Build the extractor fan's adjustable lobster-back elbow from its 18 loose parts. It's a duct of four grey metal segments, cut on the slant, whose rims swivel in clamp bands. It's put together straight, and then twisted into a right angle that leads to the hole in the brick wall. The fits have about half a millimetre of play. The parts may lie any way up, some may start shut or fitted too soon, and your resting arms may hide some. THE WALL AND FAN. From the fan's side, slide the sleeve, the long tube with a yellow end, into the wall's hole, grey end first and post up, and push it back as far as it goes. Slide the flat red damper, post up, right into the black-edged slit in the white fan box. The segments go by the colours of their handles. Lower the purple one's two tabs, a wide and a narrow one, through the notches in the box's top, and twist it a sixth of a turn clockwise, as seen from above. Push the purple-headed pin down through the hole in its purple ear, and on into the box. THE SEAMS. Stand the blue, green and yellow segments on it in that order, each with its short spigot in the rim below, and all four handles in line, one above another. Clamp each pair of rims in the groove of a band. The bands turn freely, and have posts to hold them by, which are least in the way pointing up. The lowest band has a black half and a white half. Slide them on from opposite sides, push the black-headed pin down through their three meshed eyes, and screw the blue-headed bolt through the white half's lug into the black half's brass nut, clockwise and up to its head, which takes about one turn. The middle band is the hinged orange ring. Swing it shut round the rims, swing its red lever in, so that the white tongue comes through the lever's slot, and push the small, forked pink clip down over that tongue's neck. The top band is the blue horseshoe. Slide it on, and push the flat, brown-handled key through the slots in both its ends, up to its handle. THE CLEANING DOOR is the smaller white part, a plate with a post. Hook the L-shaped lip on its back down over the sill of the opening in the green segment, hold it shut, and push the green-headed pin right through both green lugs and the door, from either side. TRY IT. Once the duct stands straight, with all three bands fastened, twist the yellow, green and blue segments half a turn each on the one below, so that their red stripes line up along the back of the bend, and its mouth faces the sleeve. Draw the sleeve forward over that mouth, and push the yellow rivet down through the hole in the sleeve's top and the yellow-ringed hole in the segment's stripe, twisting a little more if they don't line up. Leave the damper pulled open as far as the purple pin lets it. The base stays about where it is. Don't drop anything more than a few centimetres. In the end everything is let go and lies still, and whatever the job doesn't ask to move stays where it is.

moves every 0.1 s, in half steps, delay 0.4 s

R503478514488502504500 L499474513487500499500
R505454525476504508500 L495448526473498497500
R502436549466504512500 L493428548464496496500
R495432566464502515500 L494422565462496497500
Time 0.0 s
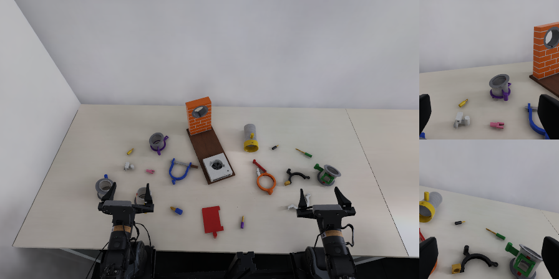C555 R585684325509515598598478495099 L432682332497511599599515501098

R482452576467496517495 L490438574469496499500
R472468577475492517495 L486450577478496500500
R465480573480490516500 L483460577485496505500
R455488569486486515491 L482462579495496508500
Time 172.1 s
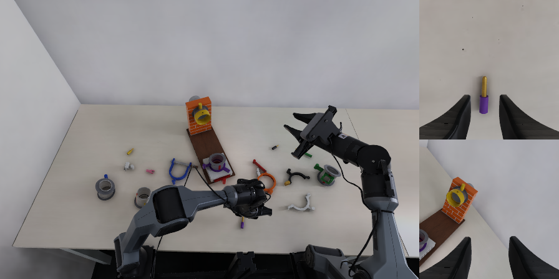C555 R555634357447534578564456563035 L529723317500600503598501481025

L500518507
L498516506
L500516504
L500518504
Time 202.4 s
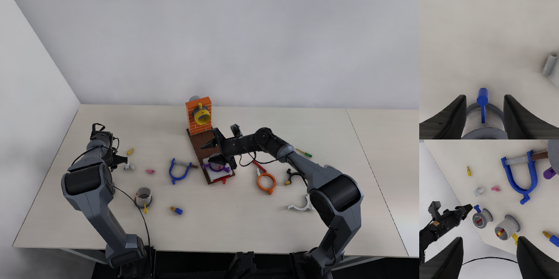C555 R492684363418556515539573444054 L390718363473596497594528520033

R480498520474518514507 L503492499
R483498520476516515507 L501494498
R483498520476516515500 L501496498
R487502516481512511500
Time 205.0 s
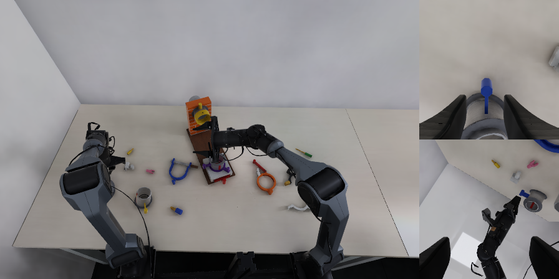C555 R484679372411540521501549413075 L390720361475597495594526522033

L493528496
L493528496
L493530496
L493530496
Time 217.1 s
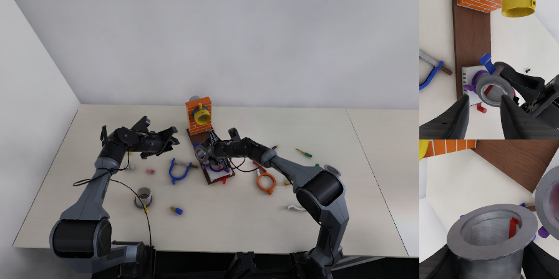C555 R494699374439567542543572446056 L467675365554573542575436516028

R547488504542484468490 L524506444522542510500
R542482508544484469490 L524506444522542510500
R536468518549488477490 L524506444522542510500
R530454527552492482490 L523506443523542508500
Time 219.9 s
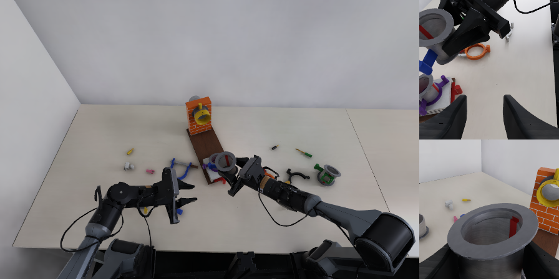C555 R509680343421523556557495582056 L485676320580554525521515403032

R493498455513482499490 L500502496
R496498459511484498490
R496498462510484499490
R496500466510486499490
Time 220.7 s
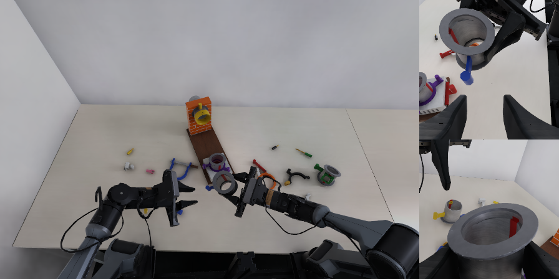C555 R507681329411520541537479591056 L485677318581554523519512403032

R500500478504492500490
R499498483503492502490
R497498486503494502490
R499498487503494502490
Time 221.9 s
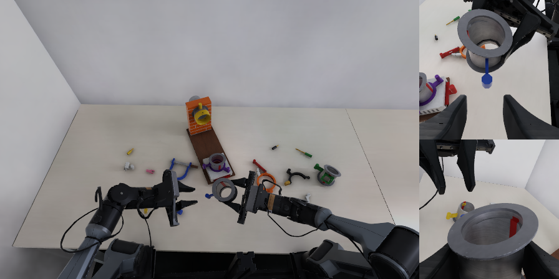C555 R507681323408518534530475592056 L485677318581554523519513403032

L519514503498498499500
L534524506
L536524511498494499500
L530522520498492499495
L529522518497492501495
L525520516499494502500
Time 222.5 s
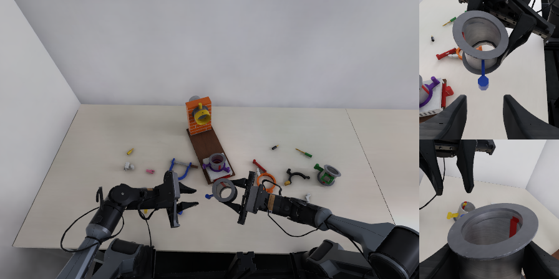C555 R507681323408518534530475592056 L489678317582553521517513402032

L520518513
L516516513
L514514511
L514514511
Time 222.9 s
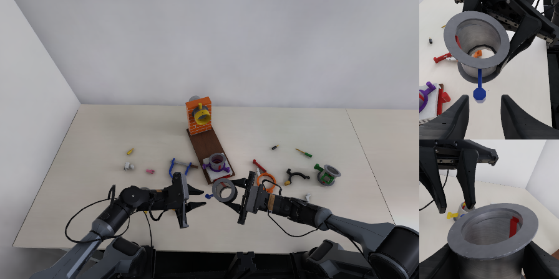C555 R507681323408518534530475592056 L494681318582553522519512403028

L514514511
L514516511
L509512508
L505508508
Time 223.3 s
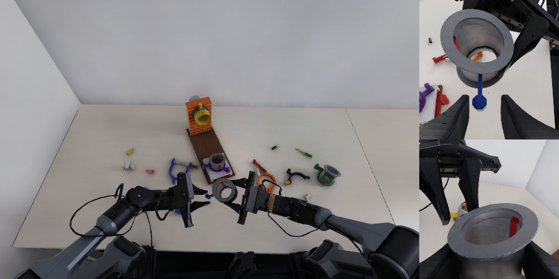C555 R507681323408518534530475592056 L496682319582553523520511403028

L501506506
L501506506
L501506506
L501506506
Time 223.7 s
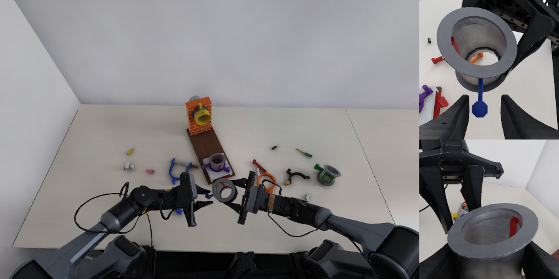C555 R507681323408518534530475592056 L497684320582553523520511403028

L500504504
hold
hold
L500500500500500500478
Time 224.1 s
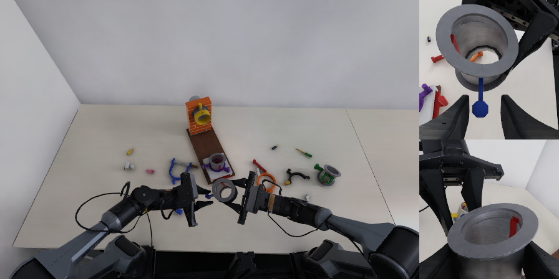C555 R507681323408518534530475592056 L498684320581554523520511403028

L500500500500500500478
L500500500500500500491
L500500500500500500494
L500500500500500500494
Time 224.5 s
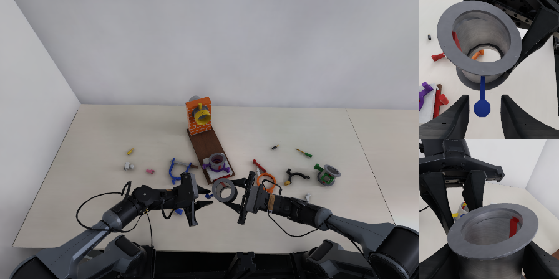C555 R507681323408518534530475592056 L498685321581554523521511403015

L500500500500500500494
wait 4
R499500502500502500516
R499500502500502500516
R500502500500500500511
R500504500
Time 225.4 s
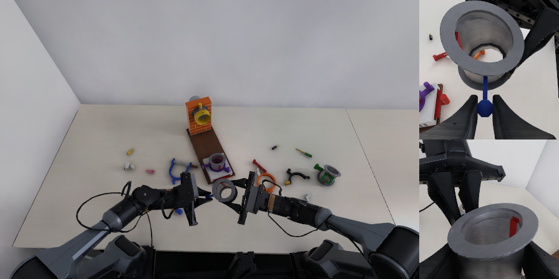C555 R507681323408518534529475592056 L497685321581554524521511403013

hold
R498504499
hold
hold
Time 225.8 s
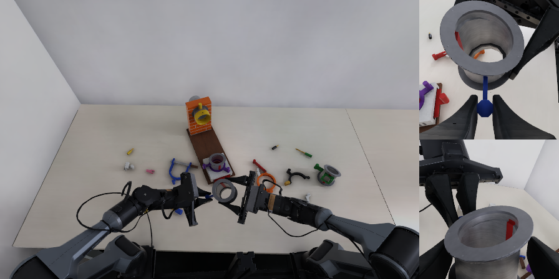C555 R507680324408517535530475592071 L497685321580555524521511403013

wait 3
R527498491498500499500 L492486523498498503490
R557492482496502500500 L482472546495496508490
R552494482 L483474541493496507490
R538502501487508501500 L477484547491496511490
R528506523480516506500 L471492555487494516490
R526506534477520506500 L469492559487492516490
R522510540474522507500 L474502566486490515490
R516518549472524506500 L478512574487492513490
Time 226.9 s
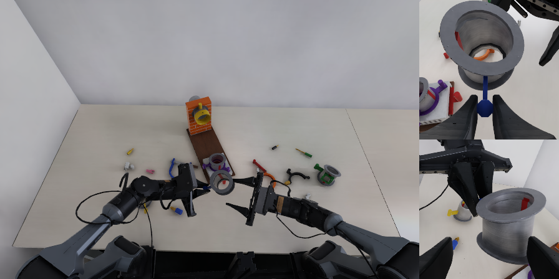C555 R513680322408519535531476592071 L495682328578558525523511403013

R512518548474524507500 L484514568488492511490
R512518555474526507500 L491522568491494511490
R512518558471528508500 L499528571492494509490
R511518553474526507500 L503530566493494507490
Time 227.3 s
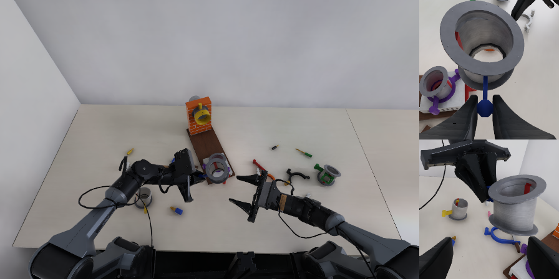C555 R516681327411520541539488591071 L491682340571566524527507404013

R512522551474526507500 L504534567493494507490
R514524552472526506500 L504538572495494508490
R513522546475524505500 L501536568497494508490
R516526546472526506500 L500542569497492508490
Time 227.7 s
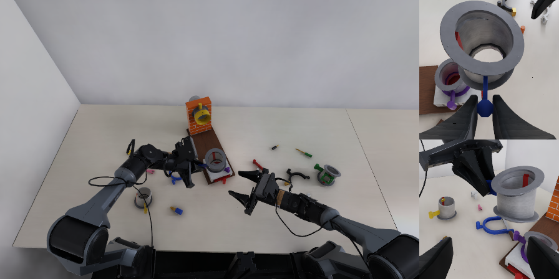C555 R518685334416524549551502586071 L491686350567571522528503404013

R516530546472526506500 L500544567497492508490
R513528539474524507500 L500540559498494506490
R513530539474524507500 L500538540500496504490
R514530538475524505500 L500534522
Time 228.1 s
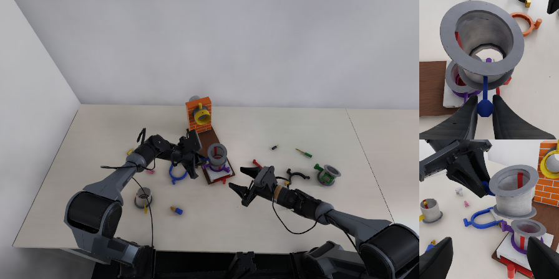C555 R519689341422529556561514578071 L493693360563575521530501404013

R513528535477524506500 L501528513
R511520524483518504500 L500518507
R509516520486514503500 L498510503
R508514517488512504500 L498506499
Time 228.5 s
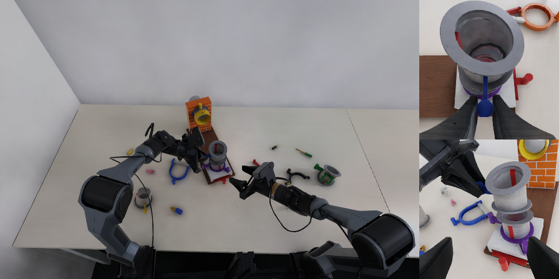C555 R521694347428535560569526567071 L493701367560577520531500405013

R508514517488512504500
R508514517488514504500
R508514517489514502500
R508514517489512502500
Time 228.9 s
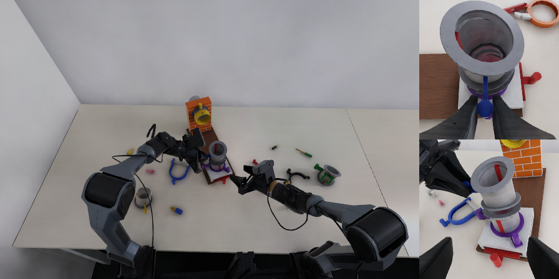C555 R523698349433539562574532559071 L493703368560577521532502405013

R507512514489510502500
R505506510492508502500
R503502507494506501500
R503500507
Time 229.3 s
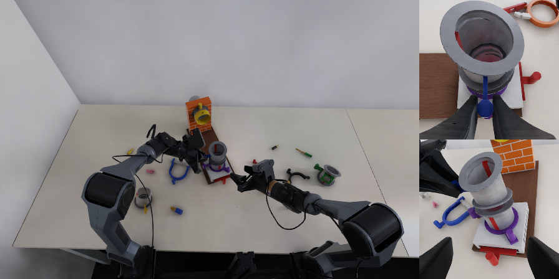C555 R524701351436542564577536553071 L493703368560577521532501405013

R503500507
R503498507
R501498506
hold
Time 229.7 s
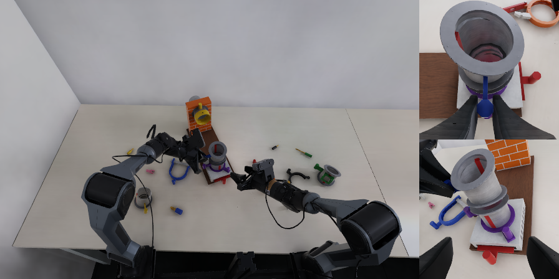C555 R524701352437543564577538551071 L493703368560577521532501405013

hold
hold
hold
hold
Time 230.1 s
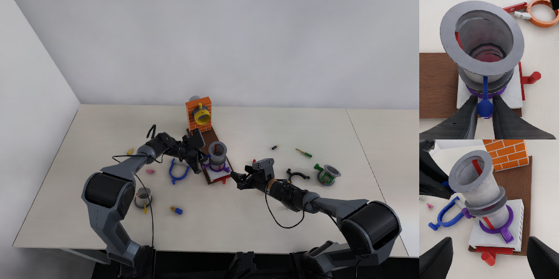C555 R524701353438544565578538549071 L493703368560577521532501405013

L499500502493500503490
L499500502490500505490
L499498502487500506490
L500498500484502506490
L501502498488502504490
L500506496493502503490
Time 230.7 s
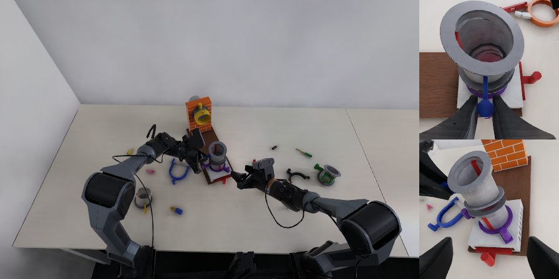C555 R524701353438544565578538549071 L493703369559578521533500406013

L500506496
L500508496
L501508498
L501508498
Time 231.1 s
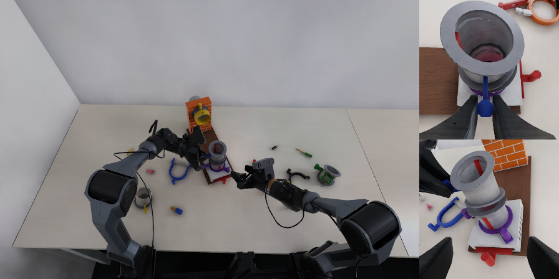C555 R524701353438544565578538549071 L493703369558580517533496406013

L501506498
L503504499
L503504499
L504504500
L503506499
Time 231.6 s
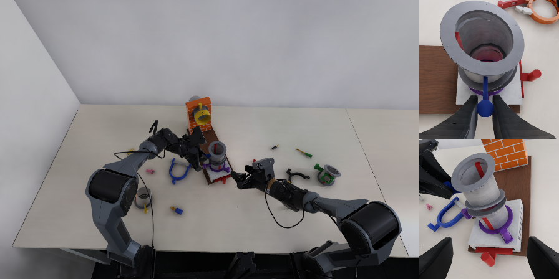C555 R524701353438544565578538549071 L493704369558580516533495406013

L503506499503502499490
L502508497
L502510494504500498490
L502510494504498498490
L500510493504500498490
L500512493507500497490
L499514490508500498490
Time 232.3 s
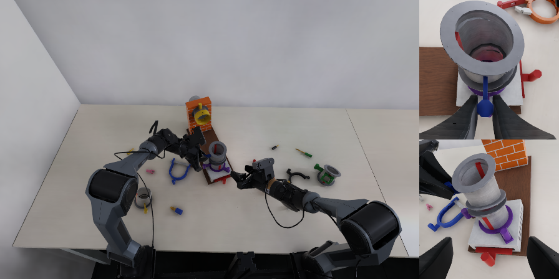C555 R524701353438544565578538549071 L493704369558579517533497406013

L499512490
L500510493
L500510493
L500508493
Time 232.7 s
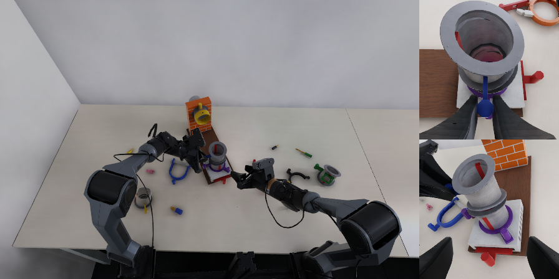C555 R524701353438544565578538549071 L493705369560577521534500406013

L500510493
L500510493
L500508493
L500508493
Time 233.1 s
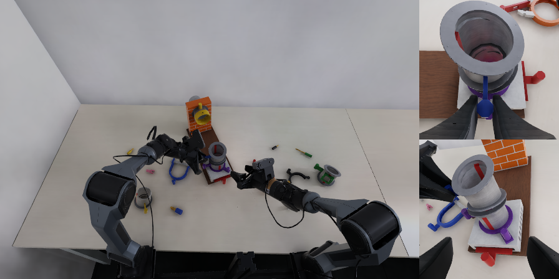C555 R524701353438544565578538549071 L493705368560576523534501406013

L500508493
L499508494
L499506494
L500506496
L500506496
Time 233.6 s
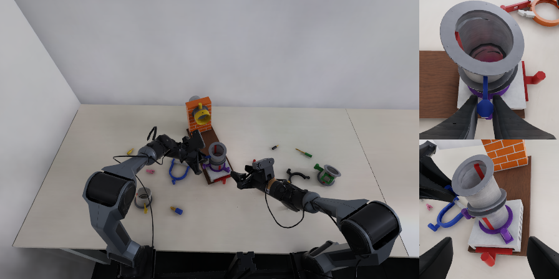C555 R524701353438544565578538549071 L493705368560576523534502406013

L499506497
L500500500
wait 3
L500498500500498500490
L500498500
L500496500
L500496500
L496496502
L493496503
L493496503
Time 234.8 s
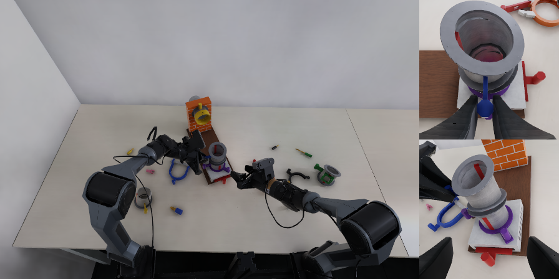C555 R524701353438544565578538549071 L493705368560576523535502406013

L491498503
L494496501499500497490
L498496499
L499496497
L502496497
L497496498
L493496500
L492498502
L492498502
L494496498
L498496496
L500496496
L500496496
